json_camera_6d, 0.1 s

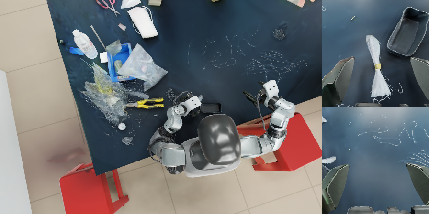R 417 -86 897, -44 -57 70, 86 -50 13, 82. L 171 -14 1006, 66 -24 72, 47 87 -14, 78. Camera 1041, 1 -17 -99
{"right": {"position": [0.417, -0.086, 0.897], "rotation": [-0.272, -0.653, -0.707, 0.857, -0.498, 0.130], "gripper": 0.082}, "left": {"position": [0.171, -0.014, 1.006], "rotation": [0.592, -0.427, -0.683, 0.467, 0.873, -0.142], "gripper": 0.078}}

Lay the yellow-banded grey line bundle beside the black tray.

{"right": {"position": [0.418, -0.086, 0.897], "rotation": [-0.272, -0.653, -0.707, 0.857, -0.498, 0.130], "gripper": 0.082}, "left": {"position": [0.166, -0.009, 1.018], "rotation": [0.606, -0.462, -0.647, 0.499, 0.855, -0.144], "gripper": 0.078}}
